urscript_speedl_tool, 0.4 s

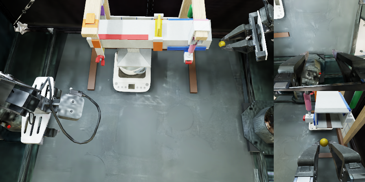R 281 586 386, -91 41 2, 1 -2 100, 19. L -211 557 134, 15 99 -2, -5 -1 -100, 59. Camera 836, 0 93 36, 100 0 0

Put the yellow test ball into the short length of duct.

speedl(in_tool([0.029, 0.023, 0.001, -0.04, 0.15, 0.06]), a=5) # right
rq_move(236) # right
speedl(in_tool([-0.001, 0.002, 0.001, 0.00, 0.00, 0.00]), a=5) # left
rq_move(2) # left
